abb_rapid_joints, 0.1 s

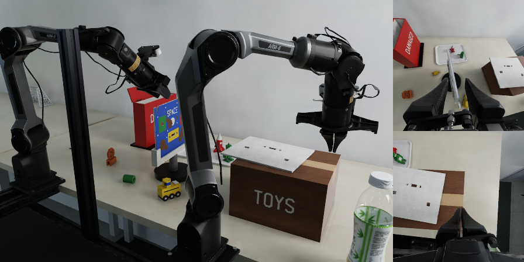R joints -46 86 -69 19 65 -58, 273 -485 218, 41 5 -91, 11 -99 0, 4. L joints -67 88 -76 42 61 -77, 251 6 289, 72 -15 -68, -13 -99 8, 39. Camera -507 -614 491, 79 52 -31, 55 -84 0
T_ROB_R: MoveAbsJ [-45.7,86.4,-69.1,19.3,64.9,-58.5], vmax, fine, tool0;
T_ROB_R: g_MoveTo 3.6;
T_ROB_L: MoveAbsJ [-67.4,88.0,-75.6,41.8,60.9,-77.2], vmax, fine, tool0;
T_ROB_L: g_MoveTo 38.7;

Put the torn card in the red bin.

T_ROB_R: g_MoveTo 2.5;
T_ROB_L: MoveAbsJ [-71.1,90.8,-74.1,49.4,64.4,-85.0], vmax, fine, tool0;
T_ROB_L: g_MoveTo 39.4;
